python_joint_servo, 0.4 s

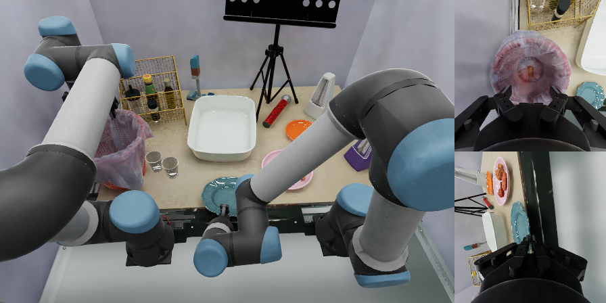R joints -91 -77 135 -137 -136 195, 48 63 65, 72 -14 -68, -67 13 -73, 6. L joints -178 -117 119 -92 -90 -1, 295 453 288, 0 0 -100, 6 -100 0, 85. Camera -386 72 867, 67 -3 -75, -5 -100 -1
right.servo_j([-1.582, -1.343, 2.350, -2.384, -2.372, 3.400])
right.gripper.move(0.006)
left.servo_j([-3.108, -2.041, 2.073, -1.605, -1.567, -0.022])
left.gripper.move(0.085)

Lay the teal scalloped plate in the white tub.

right.servo_j([-1.617, -1.567, 2.257, -2.102, -2.378, 3.351])
right.gripper.move(0.000)
